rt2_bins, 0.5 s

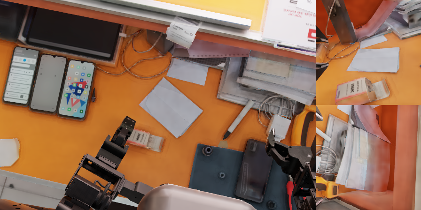R 355 -224 184, 79 13 -60, 15 -99 -1, 107. L 279 165 117, 82 -12 -55, -50 30 -81, 32. Camera 151 53 1072, 20 5 -98, 24 -97 0

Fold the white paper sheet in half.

1 128 128 128 128 128 128 0 128 128 128 128 128 128 179
